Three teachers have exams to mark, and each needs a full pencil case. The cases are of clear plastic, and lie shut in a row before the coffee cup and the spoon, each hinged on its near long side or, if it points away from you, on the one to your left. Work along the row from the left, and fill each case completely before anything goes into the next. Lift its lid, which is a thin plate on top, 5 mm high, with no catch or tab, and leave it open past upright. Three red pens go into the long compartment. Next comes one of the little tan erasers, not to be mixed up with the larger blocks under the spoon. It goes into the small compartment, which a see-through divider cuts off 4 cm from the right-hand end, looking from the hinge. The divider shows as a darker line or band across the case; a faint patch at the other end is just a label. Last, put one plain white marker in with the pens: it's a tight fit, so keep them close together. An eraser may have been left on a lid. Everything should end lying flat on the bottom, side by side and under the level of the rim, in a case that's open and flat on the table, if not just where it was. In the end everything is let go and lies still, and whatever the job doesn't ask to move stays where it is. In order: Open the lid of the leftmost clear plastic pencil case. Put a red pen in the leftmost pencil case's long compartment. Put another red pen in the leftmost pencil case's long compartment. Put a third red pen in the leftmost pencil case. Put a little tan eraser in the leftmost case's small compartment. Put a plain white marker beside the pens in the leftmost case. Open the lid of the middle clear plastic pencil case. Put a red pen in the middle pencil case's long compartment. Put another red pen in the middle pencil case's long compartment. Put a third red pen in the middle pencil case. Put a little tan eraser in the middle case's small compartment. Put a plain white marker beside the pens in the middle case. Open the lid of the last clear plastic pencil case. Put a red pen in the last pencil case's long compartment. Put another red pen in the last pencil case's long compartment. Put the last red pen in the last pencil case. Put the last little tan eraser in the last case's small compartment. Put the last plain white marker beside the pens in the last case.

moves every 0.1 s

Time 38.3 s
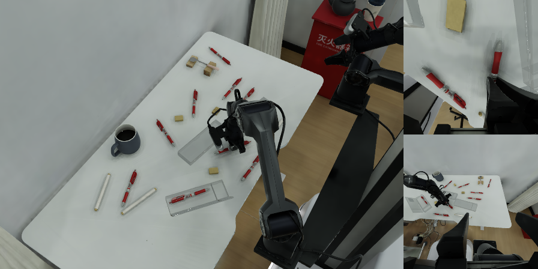C555 R606723489432566532545503589100 L529806450500600501464499593010

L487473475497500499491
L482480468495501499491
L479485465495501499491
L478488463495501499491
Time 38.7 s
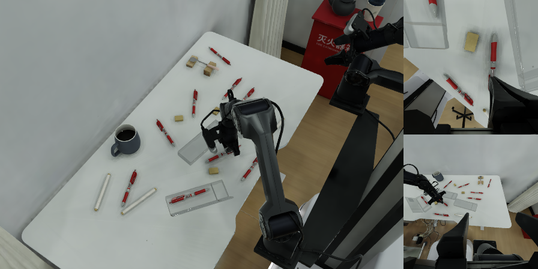C555 R606723489432566532545503589100 L524801443501600499464501593000

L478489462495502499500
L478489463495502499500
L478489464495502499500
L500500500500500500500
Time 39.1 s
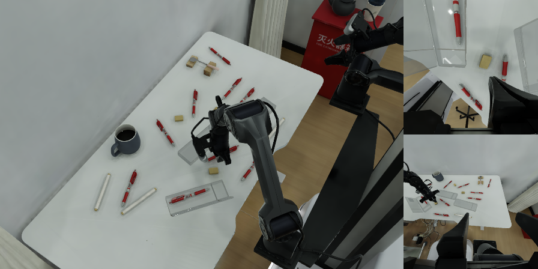C555 R606723489432566532545503589100 L516798431503600494464506593000

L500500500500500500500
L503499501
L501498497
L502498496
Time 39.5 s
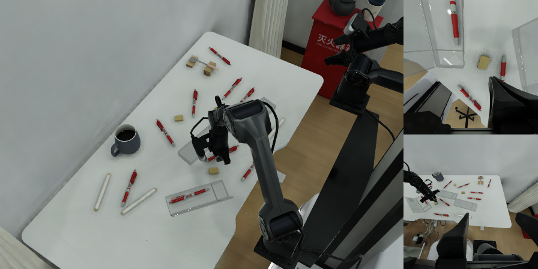C555 R606723489432566532545503589100 L516798432502600496464505593000

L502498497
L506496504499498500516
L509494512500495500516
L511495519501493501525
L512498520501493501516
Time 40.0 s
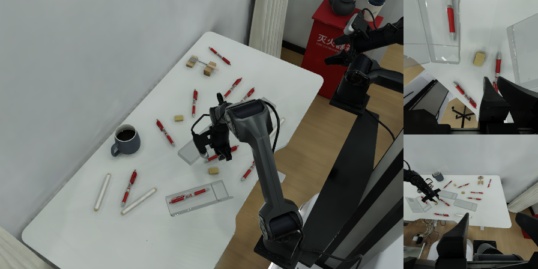C555 R606723489432566532545503589100 L517797436501600498460502592026

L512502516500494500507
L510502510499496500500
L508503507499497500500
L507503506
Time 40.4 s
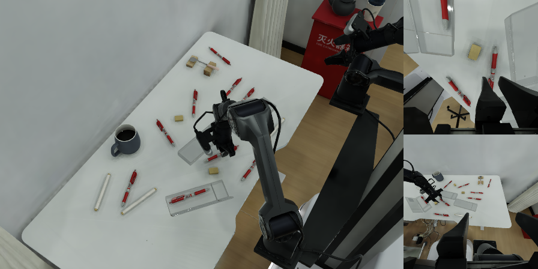C555 R606723489432566532545503589100 L518798440500600499456501590030

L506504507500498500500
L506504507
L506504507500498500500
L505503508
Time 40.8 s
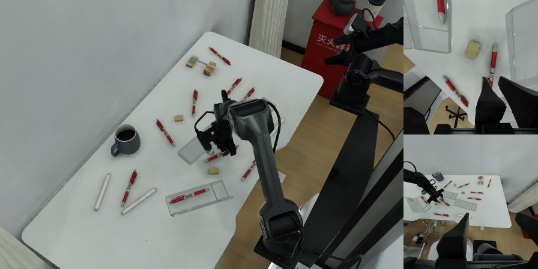C555 R606723489432566532545503589100 L519800442500600499454501589030

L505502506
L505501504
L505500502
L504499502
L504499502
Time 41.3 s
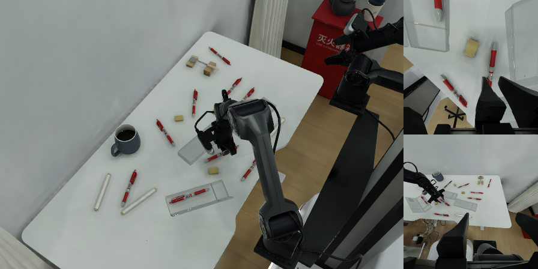C555 R606723489432566532545503589100 L519800443500600500453500589030

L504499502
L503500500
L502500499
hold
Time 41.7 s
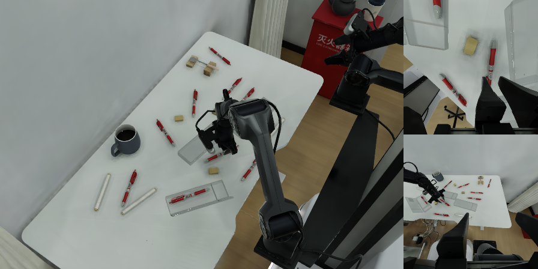C555 R606723489432566532545503589100 L520800444500600500453500589030

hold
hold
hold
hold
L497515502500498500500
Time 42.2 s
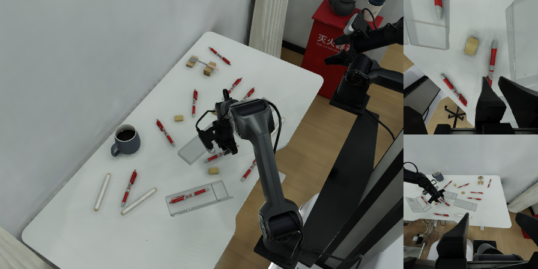C555 R606723489432566532545503589100 L520801443500600499453501588030

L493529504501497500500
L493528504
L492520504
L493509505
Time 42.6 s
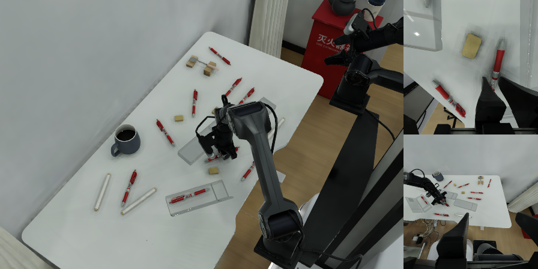C555 R606723489432566532545503589100 L520809444501600499452502588030

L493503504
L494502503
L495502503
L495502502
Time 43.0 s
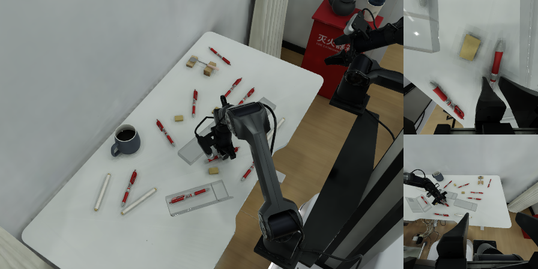C555 R606723489432566532545503589100 L519809444501600499452501588030

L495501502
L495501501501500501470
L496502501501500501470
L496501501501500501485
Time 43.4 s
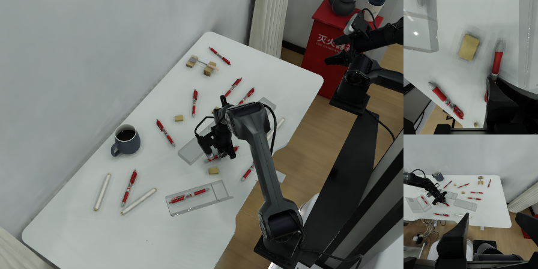C555 R606723489432566532545503589100 L519809444501600499452501588010

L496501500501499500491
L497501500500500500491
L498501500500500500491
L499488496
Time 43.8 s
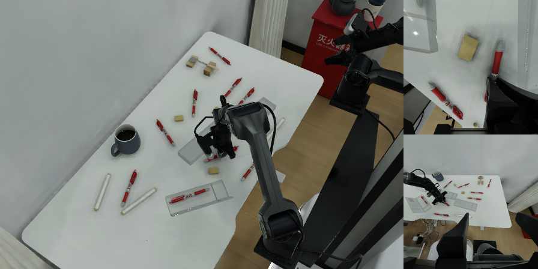C555 R606723489432566532545503589100 L519809444500600499451501587010

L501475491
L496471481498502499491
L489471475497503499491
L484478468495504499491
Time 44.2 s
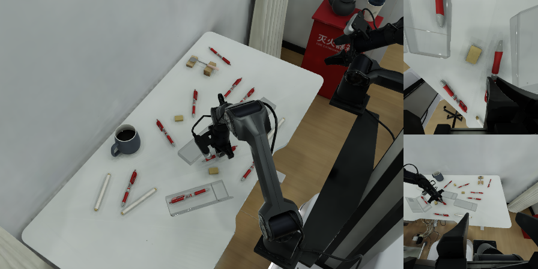C555 R606723489432566532545503589100 L516802439501600499452501588010

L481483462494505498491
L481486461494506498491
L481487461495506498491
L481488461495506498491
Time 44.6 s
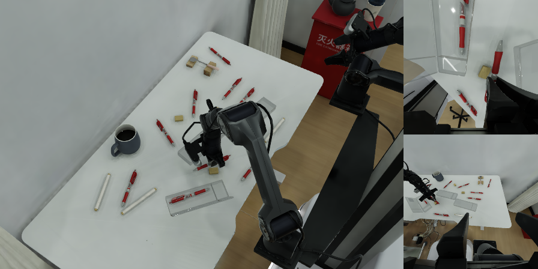C555 R606723489432566532545503589100 L509799427503600493455507589010

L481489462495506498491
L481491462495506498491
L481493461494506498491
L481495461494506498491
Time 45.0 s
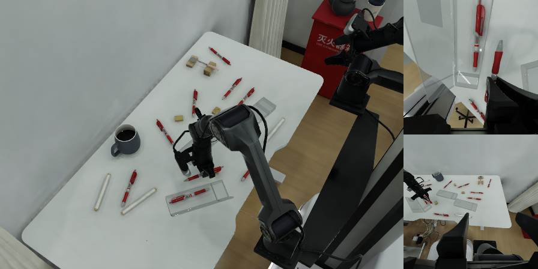C555 R606723489432566532545503589100 L502798415504599489460512591010

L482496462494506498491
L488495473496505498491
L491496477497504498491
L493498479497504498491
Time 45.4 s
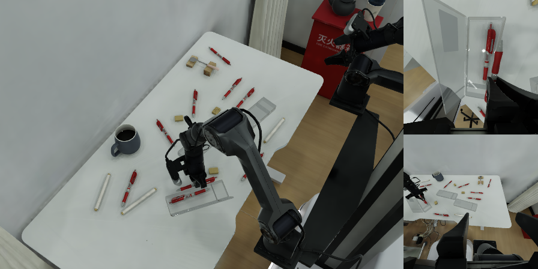C555 R606723489432566532545503589100 L496798406505599485463516592010

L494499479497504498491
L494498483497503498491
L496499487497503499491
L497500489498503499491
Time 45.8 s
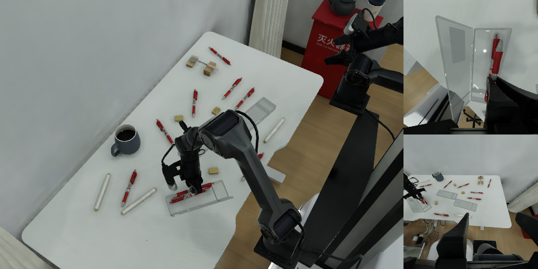C555 R606723489432566532545503589100 L494798401506598483465518592010

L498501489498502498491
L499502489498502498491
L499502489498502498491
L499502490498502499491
